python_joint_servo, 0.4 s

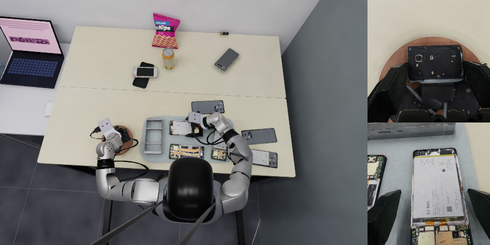R joints -62 -30 56 37 30 9 58, 314 22 30, -7 77 -63, 100 5 -5, 80. L joints -7 55 18 0 -95 56 52, 257 364 33, 46 33 -83, 60 -80 1, 66. Camera -22 26 1009, 34 1 -94, 7 -100 1
right.servo_j([-1.075, -0.519, 0.984, 0.645, 0.519, 0.149, 1.016])
right.gripper.move(0.080)
left.servo_j([-0.124, 0.961, 0.308, 0.002, -1.650, 0.975, 0.913])
left.gripper.move(0.066)

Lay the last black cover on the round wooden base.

right.servo_j([-1.106, -0.472, 0.986, 0.690, 0.507, 0.124, 1.012])
right.gripper.move(0.082)
left.servo_j([-0.130, 0.940, 0.323, 0.012, -1.606, 0.980, 0.910])
left.gripper.move(0.053)
